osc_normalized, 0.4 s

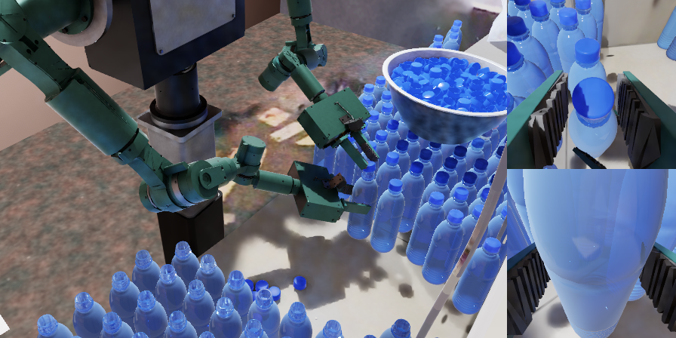R 410 136 113, 69 64 -34, 69 -73 1, 57. L 405 148 224, 84 -18 -51, -21 -98 0, 31. Base. Camera 697 -692 873, -46 64 -62, 81 58 0

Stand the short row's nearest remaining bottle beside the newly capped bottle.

[0.008, -0.006, -0.002, 0.003, 0.006, -0.006, -0.35, 0.031, -0.005, -0.019, 0.026, 0.134, -0.003, 0.51, 0.000, 0.000, 0.000]
